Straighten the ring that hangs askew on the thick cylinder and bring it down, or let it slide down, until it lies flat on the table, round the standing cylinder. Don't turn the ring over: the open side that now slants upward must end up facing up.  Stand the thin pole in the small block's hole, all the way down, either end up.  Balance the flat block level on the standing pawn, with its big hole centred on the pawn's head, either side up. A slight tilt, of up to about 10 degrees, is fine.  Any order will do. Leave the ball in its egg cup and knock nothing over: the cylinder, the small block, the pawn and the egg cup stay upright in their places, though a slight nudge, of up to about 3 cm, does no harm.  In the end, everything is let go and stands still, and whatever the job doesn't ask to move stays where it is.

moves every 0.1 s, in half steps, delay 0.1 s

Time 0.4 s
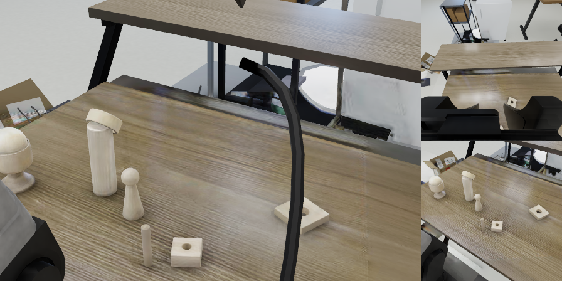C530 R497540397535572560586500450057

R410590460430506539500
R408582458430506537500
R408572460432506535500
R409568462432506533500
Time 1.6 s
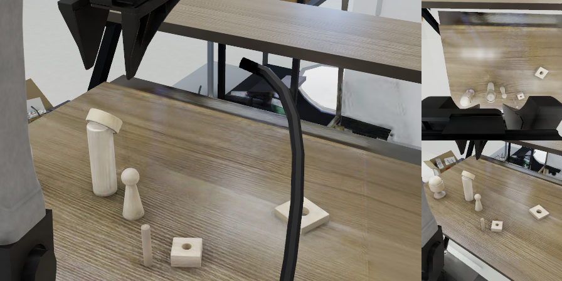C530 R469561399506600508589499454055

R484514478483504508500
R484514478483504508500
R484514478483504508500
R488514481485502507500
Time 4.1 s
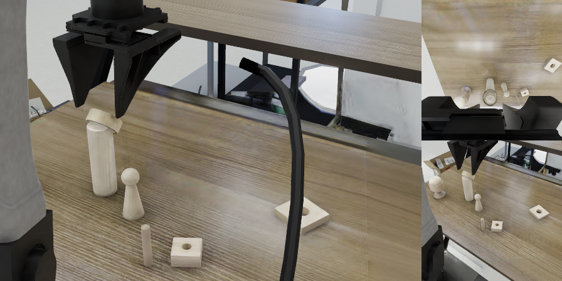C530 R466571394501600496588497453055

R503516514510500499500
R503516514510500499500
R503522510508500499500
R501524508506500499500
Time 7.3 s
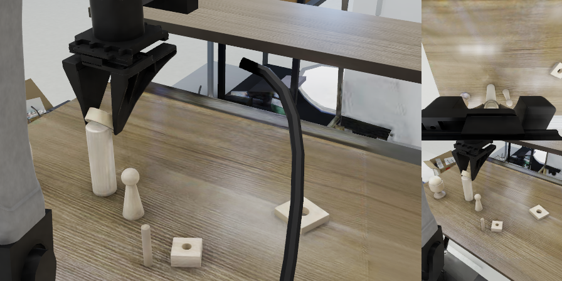C530 R466577395503600503588499453037

R505492527543502476500
R507492529547504475500
R509496529549504473500
R511496531551506471500
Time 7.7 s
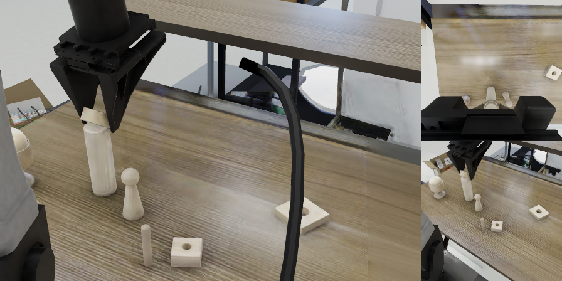C530 R466575394513597522588499453037

R511496531551506471500
R513494533553506473500
R513494533551506473500
R511494533551506475500
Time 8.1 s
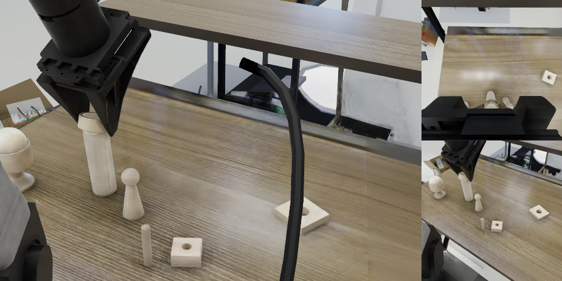C530 R465576393525587542588498453037

R509496533545504476500
R507496531542504480500
R507498527532504485500
R508500521521504490500
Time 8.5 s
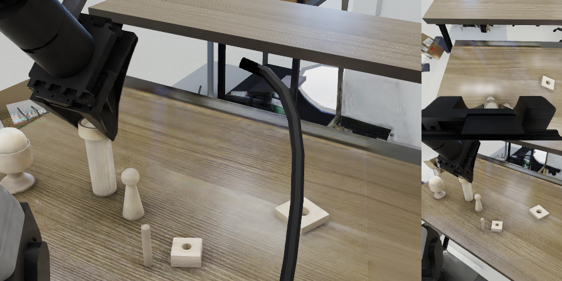C530 R465577393533575558588498453037

R506502517515502493500
R503506512511500495500
R501506508507500495500
R501502508504500496500
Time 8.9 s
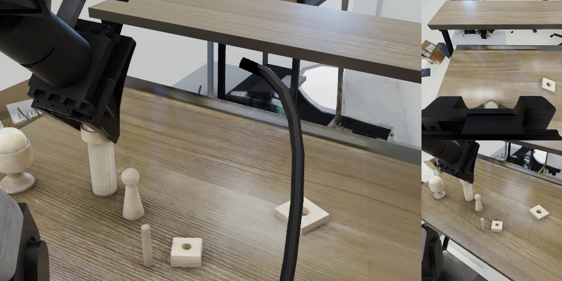C530 R466578394535570562588498452037

R503500510
R503500510
R503500508
R503502506
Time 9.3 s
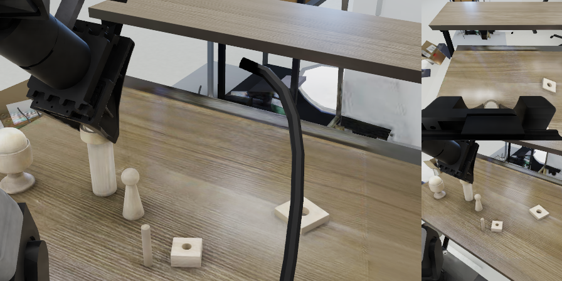C530 R466578394535569563588499452037

R503502506
R502504502
R502504502
R500506500
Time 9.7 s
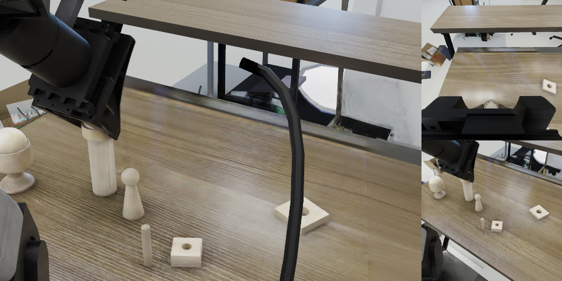C530 R466578395536568564588499452037

R500506498
R500506498
R500506498
R500504498
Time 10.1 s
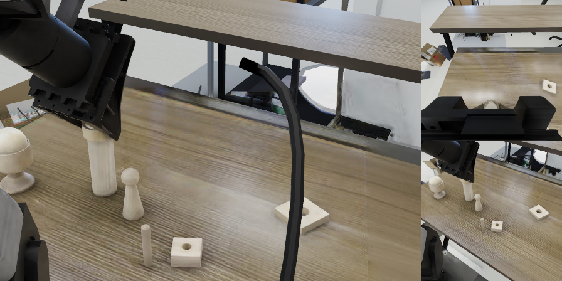C530 R466578395536568564588499452037

hold
hold
hold
R499504506502500498500
R497510510506500501500
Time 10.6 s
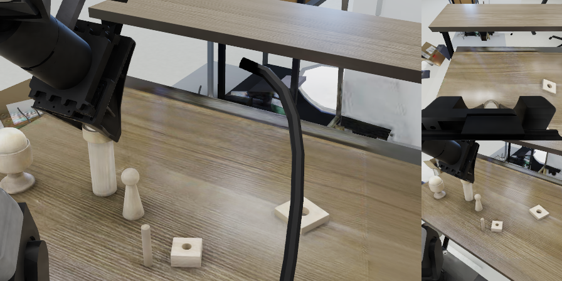C530 R466579395536568563588498452037

R497522510
R499532510
R497532508504500500500
R497528506502500500500
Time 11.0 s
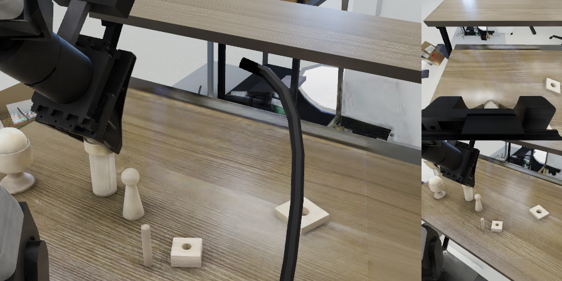C530 R466584395536568563588498452037

R500518504
R500510504502500500500
R500504504
R499498506
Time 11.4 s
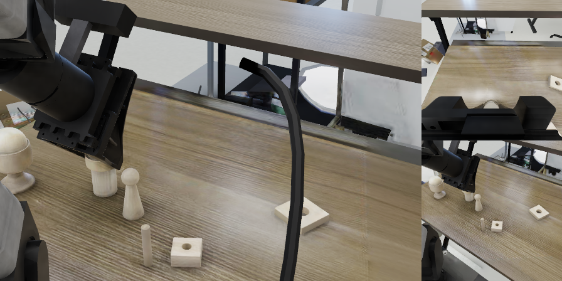C530 R466588394536569563588497452037

R500498504
R500498504
R500498504
hold
